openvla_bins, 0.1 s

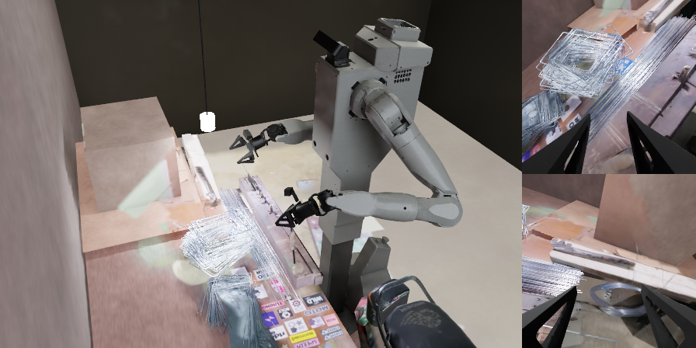R -117 -89 2217, -87 48 -6, -43 -71 56, 89. L 73 179 1829, -81 39 44, 37 -23 90, 49. Camera 1318, 0 -83 -56

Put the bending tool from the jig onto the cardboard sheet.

128 128 128 128 128 128 252 131 131 127 127 141 130 141
